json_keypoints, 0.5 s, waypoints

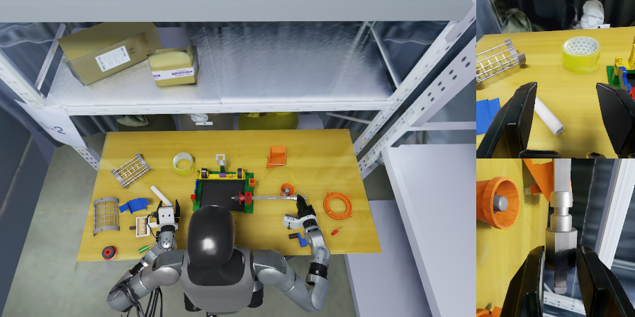R 256 -295 134, 94 18 -29, 27 9 96, 22. L 232 202 148, 96 13 -26, 10 -99 -11, 49. Camera -82 -38 1116, 46 -2 -89, 0 -100 2
{"right": {"points": [142.8, -316.4, 169.0, 250.0, -296.8, 114.4, 261.5, -292.9, 154.5]}, "left": {"points": [116.7, 186.0, 178.9, 235.2, 167.9, 144.1, 228.0, 235.7, 151.9]}}

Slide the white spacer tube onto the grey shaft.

{"right": {"points": [142.7, -316.4, 169.0, 252.9, -295.7, 125.0, 258.4, -293.9, 144.1]}, "left": {"points": [149.4, 176.1, 173.9, 256.6, 189.4, 111.7, 230.0, 251.2, 115.6]}}
